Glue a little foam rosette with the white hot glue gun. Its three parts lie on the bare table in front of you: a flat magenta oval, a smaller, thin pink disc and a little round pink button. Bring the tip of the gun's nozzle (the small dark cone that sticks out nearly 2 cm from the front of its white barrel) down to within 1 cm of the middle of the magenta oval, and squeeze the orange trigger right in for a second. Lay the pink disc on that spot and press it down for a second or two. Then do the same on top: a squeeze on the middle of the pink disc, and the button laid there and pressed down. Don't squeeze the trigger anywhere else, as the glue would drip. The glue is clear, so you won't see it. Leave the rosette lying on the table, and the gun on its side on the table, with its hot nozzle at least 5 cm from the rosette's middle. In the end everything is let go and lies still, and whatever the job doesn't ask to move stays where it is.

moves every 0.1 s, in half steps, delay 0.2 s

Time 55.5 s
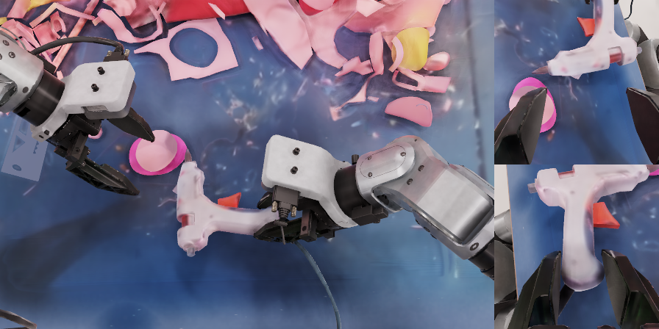C584 R510662257429567478517547587029e569615235 L477658268565561454483453413061e435608250

R521506511528498504490 L475514512519506511495
R523508510528500504490 L475514512519508511495
R527510510530500504490 L471514514521508511500
R523506510528500504490 L475514512519506511500
R521506511528498504490 L473514512519506511495
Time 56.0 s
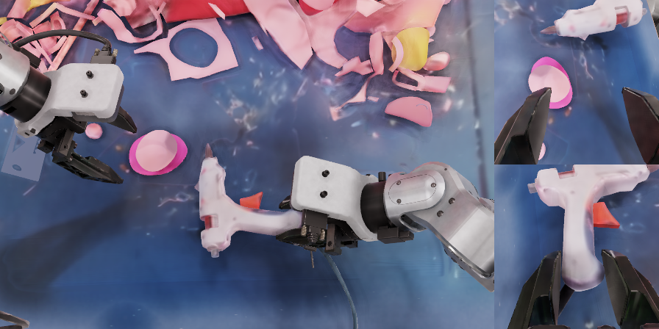C584 R517664257427568489516533593029e574614228 L472660271559571462482465408056e434607249

R525508512528500502490 L475514512519506511495
R527510510526500502490 L475514512519506511500
R525508510526500502490 L475514512519506511500
R515504511520500503490e503506480 L484510507511504509500
R511506509516500501490e501508484 L484510507511504509494
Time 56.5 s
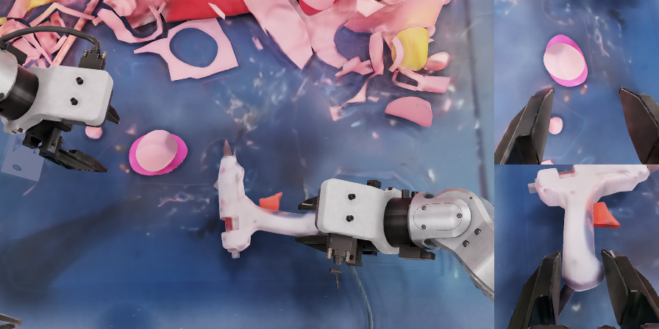C584 R522667257426567500515517597029e576613222 L467663274552580471481478404052e432606248

R511508509514500501490 L484510507511504509494
R512510507512500501490 L479512509513506509500
R512510507512500501490 L481510509514506507500
R510508507510500501490 L481510509514504507500
R510508505510500501490 L482510507511502509500
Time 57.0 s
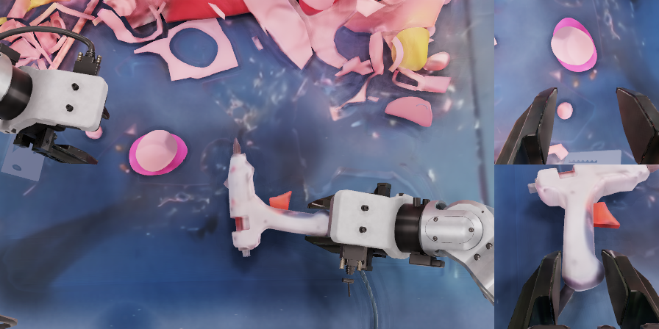C584 R525669257425566505515509598029e576614219 L464665276547585477479485403046e431605247

R506504504508502501490 L488508501506502506500
R504506504 L490508501506504504495
R500508504 L490506503506502504495
R500510502 L488506503506502504500
R502512502 L488508501504502504500
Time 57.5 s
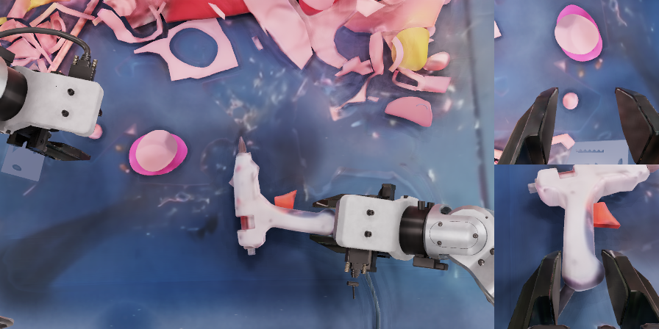C584 R526670258425566508515505599029e576615218 L462666277544588481477491403044e430604247

R502512500 L490506501504502504500
R502512498 L490508499504502504500
R502510498 L488508499504502506500
R500510498 L490508501504502504500
R500512498 L490508501504502504500
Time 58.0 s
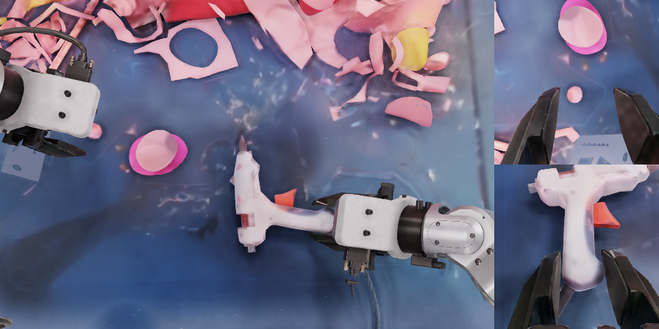C584 R526672258425565509515505599029e576616218 L460666278543589484476494403042e430604246

R500512498 L490506501506502504500
R502512500 L488508501506502504500
R502512500 L488508499504502504500
R502514498 L492508501504502504500
R504512498 L492508499
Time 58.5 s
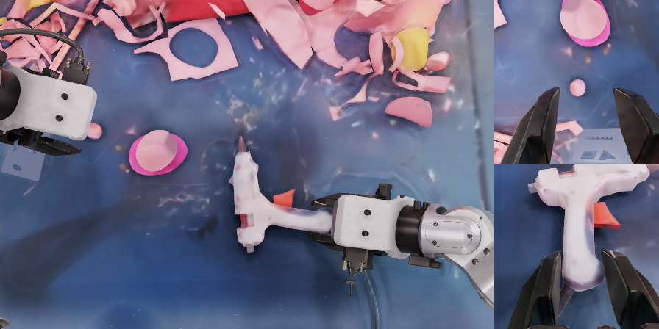C584 R526674258424565509515504599029e575618218 L459667279541590488475498403042e430604246

R506512496 L492506497
R506510496 L494504496
R506510496 L494504496
R506510496 L494506498
R506510496 L494504498
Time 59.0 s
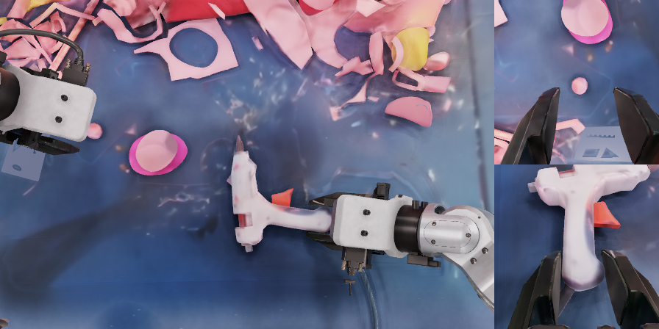C584 R525674258424564509514504599029e575618218 L458667279540591489475499403042e430604246

R506510496 L498504498
R506508496
R504506498
R504504498
hold
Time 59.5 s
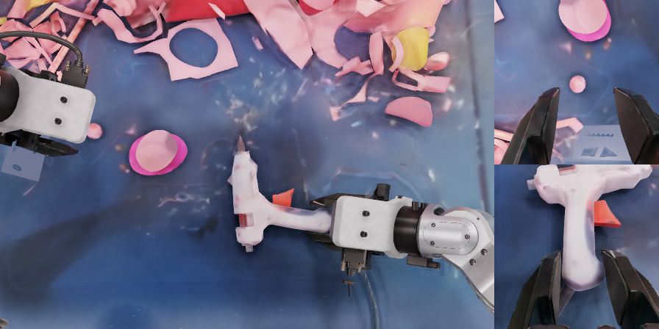C584 R525675258424564509515503599029e575619218 L458668279539591488475499403042e429604246

hold
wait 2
R500500500498500500526 L502510502
R500500500498500500526 L504522504
R500498500500500502521 L505530508
R492492503 L503530510
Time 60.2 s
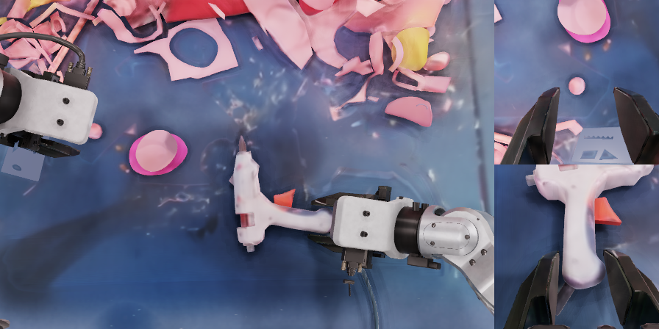C584 R526676258425566509516505599041e575619218 L459669279539591488474498403042e430605246

R494492504 L501524510
R496494504 L497524508
R496496504 L496526506
R498496502 L498522504
R498496502 L498518506
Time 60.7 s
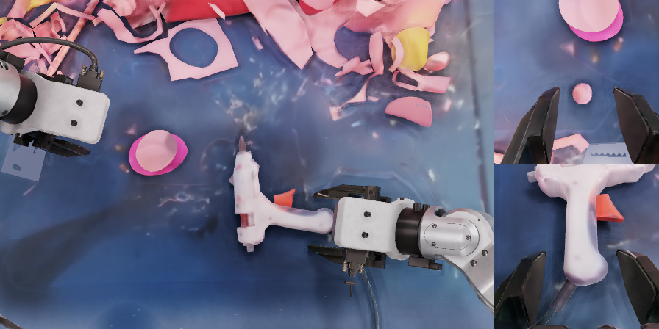C584 R526676258425566509515505599053e575619218 L460676280539591487474498403042e433609248

L498516504
L496510504
L496502504
L498498504502500500460
L498500502500500500460
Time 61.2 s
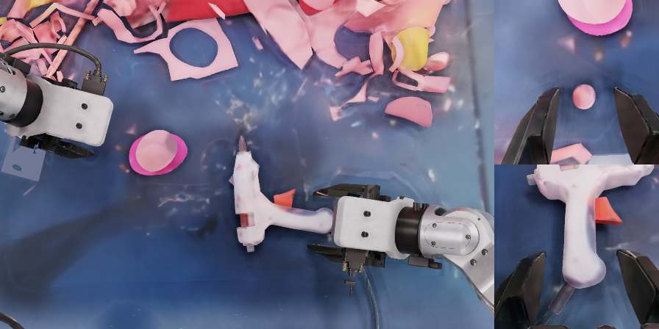C584 R526675258425565509515504599053e575619218 L460679280539591488474498403042e434612249

L500500502500500500472
L498498502500498500484
L498498502500498500484
L498498500500498500484
R502490500 L500490502
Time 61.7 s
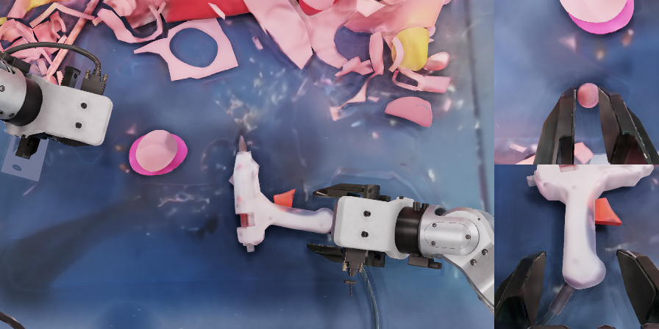C584 R526675258425565509515504599053e575618218 L459679280539591488474498403016e435612249

R506478498 L500480500
R508470499 L502472500
R504474500 L502476500
R502474500 L504478498
R504472498 L504476498
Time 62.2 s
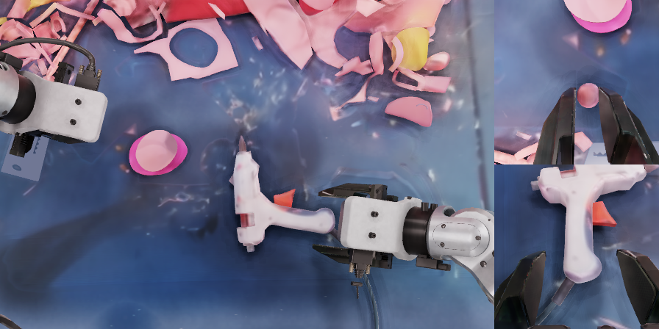C584 R527672258425565509515504599053e576615217 L459676281539592490476499403016e433610248

R506468498 L502472500
R504468500 L502474498
R500480502 L502484498
R500492500 L504492498
L504496500
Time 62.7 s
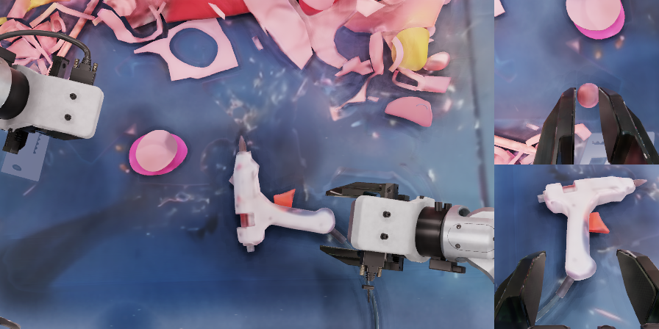C584 R529666258425565509515504599053e578610217 L459671281539592490476499403016e432607247

L504496500
L502496502
hold
hold
hold
hold
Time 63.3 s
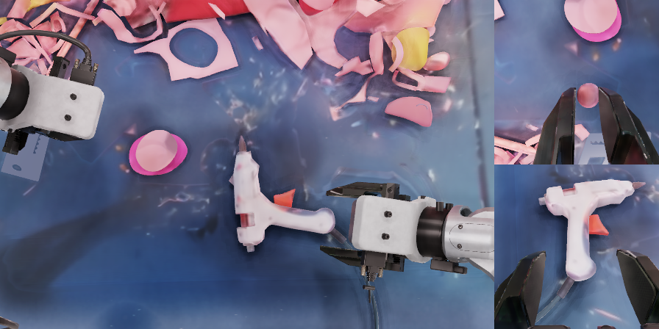C584 R528665258425565509515504599053e578610216 L459671281539591489475499403016e431606247

hold
L529502492
L557502486
L574506477
L566510476
L558508478
L541506485
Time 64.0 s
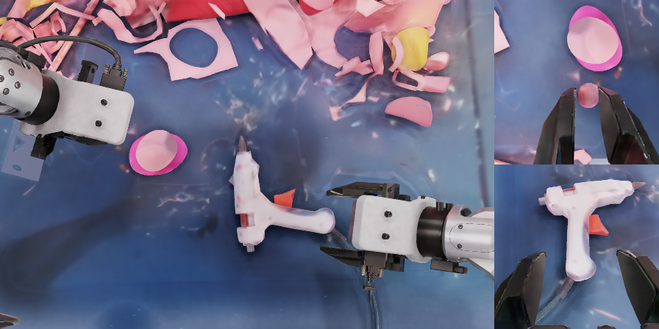C584 R528665258425565509515504599053e578610216 L468671279540591489475499403016e432605248

L533508486
L527512490
L525512490
L519510491
L511512493
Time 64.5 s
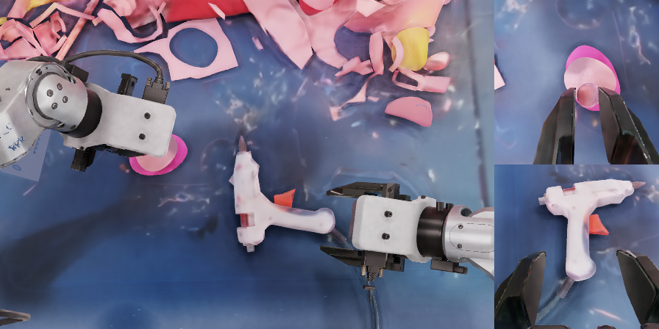C584 R529665258425565509515504599053e578610216 L477672276539591489475499403016e435605250

L506514494
L502518496
L500518498
L500518498
L498514498e500516496
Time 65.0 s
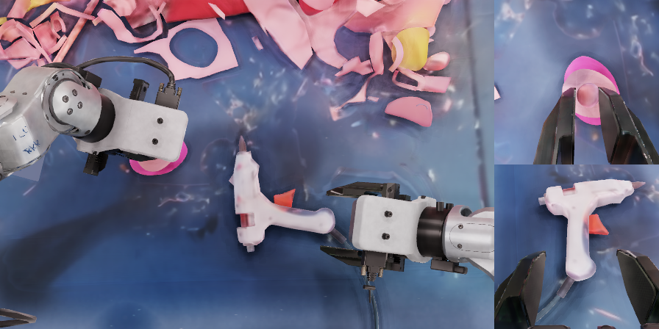C584 R529665258425565509515504599053e578610216 L479674275540591489475499403016e436607251

L498510498e498514496
hold
hold
hold
hold
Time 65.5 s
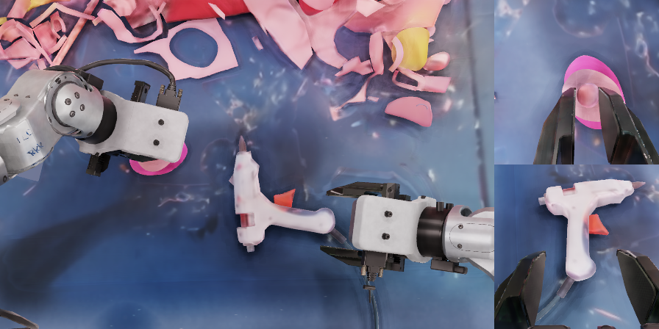C584 R529665258425565509515504599053e578610216 L479676276540591489476499403016e436609251

hold
hold
hold
hold
L498504496
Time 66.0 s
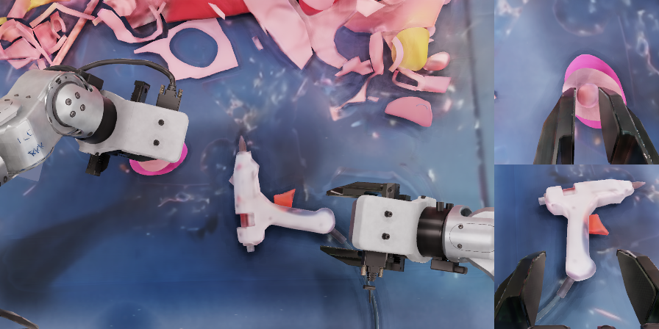C584 R529665258425565509515504599053e578610216 L479676276539591489476499403016e436609250

L497508492
L497510492
L496508494
L496504498500500500514
L496502498500500500511
L496490500500500500509
L496478500
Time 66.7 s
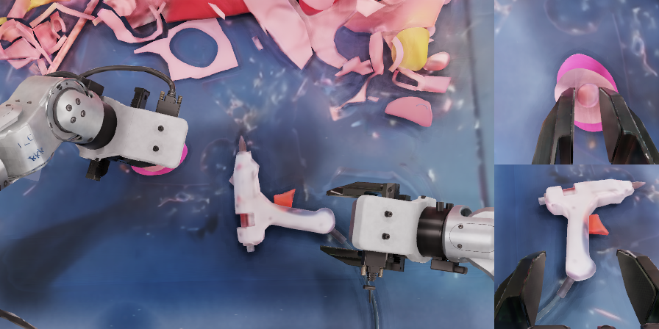C584 R529665258425565509515504599053e578610216 L479677274539591489475499403022e435610250

L498480498500500500481
L498486496500500500481
L498498496500500500489
L498506500
L500506500
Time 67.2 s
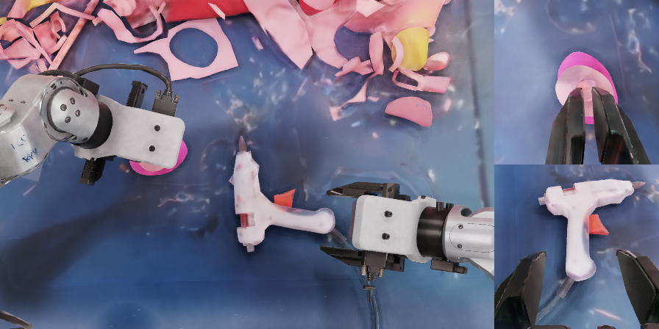C584 R529665258425565509515504599053e578610216 L478675274539592489475499403006e434608250

L500510500
L498512498
L496514498
L494514496
L492514495
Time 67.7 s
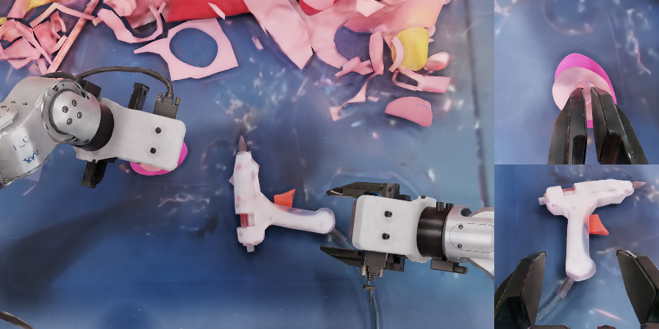C584 R529665258425565509515504599053e578610216 L478676274539591489475499403005e435609250

L492512495
L492512495
L492512495
L492512495
L492512493
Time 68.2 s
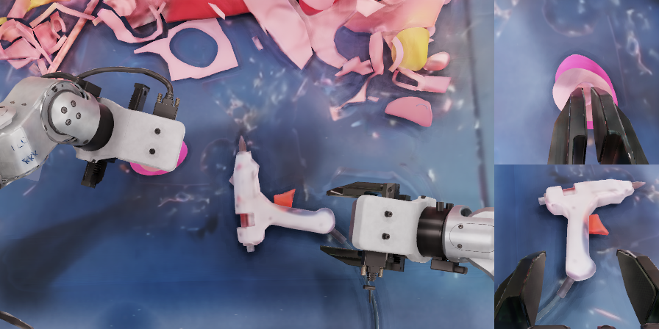C584 R529665258425565509515504599053e578610216 L478676274540591489474500404005e434609249

L492512495
L492512495
L492512495
L492512493
L492512495
L492512495
L492512495
L492512495
L492512493
L492512493
L492512495
L492512495
L492512495
L492512493
L492512495
L492512495
L492512495
L492512493
L494506496
L498500500
L496494500
L496488500
L494466498498498500511
L498448498498500500511
L482436495498500500521
L471436490498500498515
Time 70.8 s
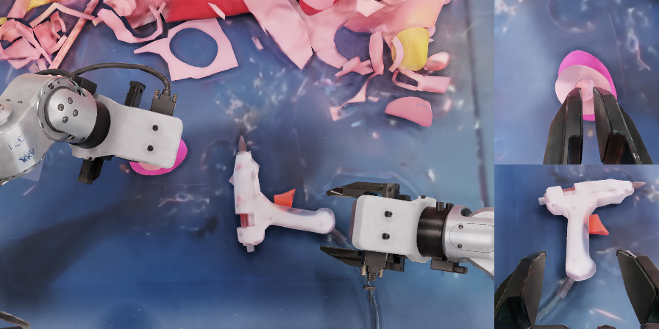C584 R529665258425565509515504599053e578610216 L477673275539592490475500403012e433607249

L445434486498498498525
L437430484498502498518
L435432484500502498523
L441438484500504498515
L465462490500502498508
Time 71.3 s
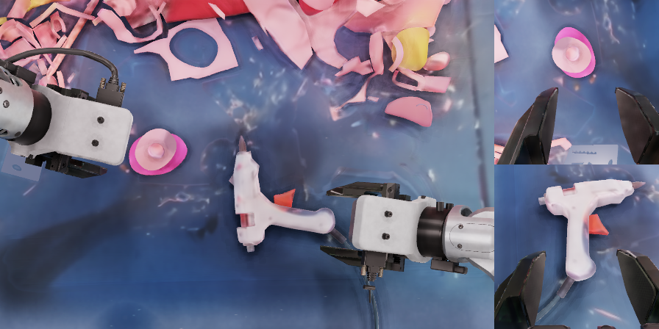C584 R529665258425565509515504599053e578610216 L466658273538592490477499403048e427598242

L488482495
L500496500
hold
hold
hold
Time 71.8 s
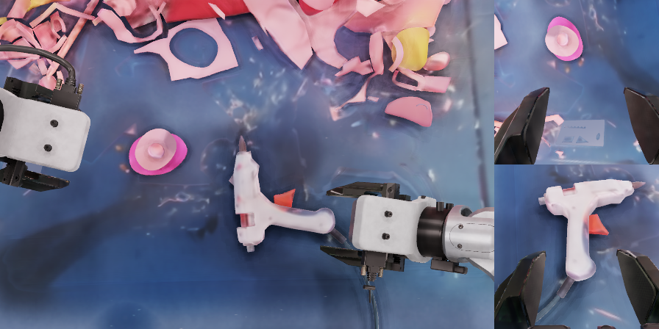C584 R529665258425565509515504599053e578610216 L460652271539592489476499403059e423595237

hold
hold
hold
hold
hold
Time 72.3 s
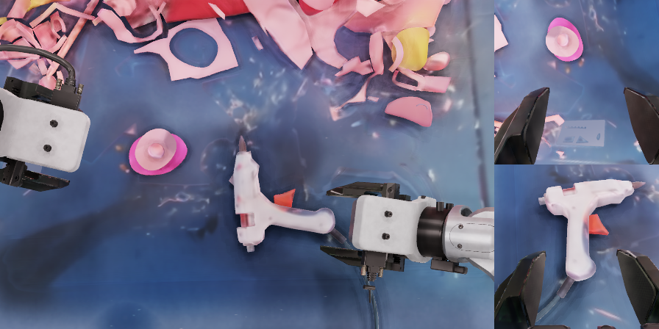C584 R529665258425565509515504599053e578610216 L460652271539591489475499403059e423595237

hold
hold
hold
hold
hold
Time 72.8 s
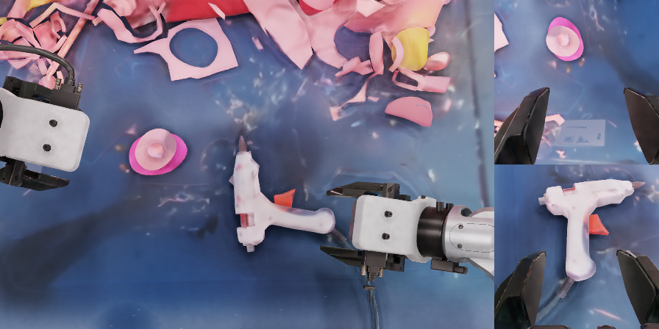C584 R529665258425565509515504599053e578610216 L460652271539591490475499403059e423595237

done
